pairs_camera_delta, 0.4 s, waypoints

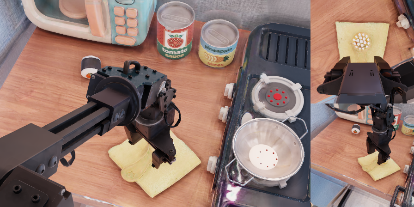R -9 63 600, 0 53 85, 67 63 -39, 41. Camera 594, 0 -55 -84

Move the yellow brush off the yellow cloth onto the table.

position x=-2 y=+18 z=+26 rotation rx=-0.6 ry=-0.5 rz=+0.2 grip=-5
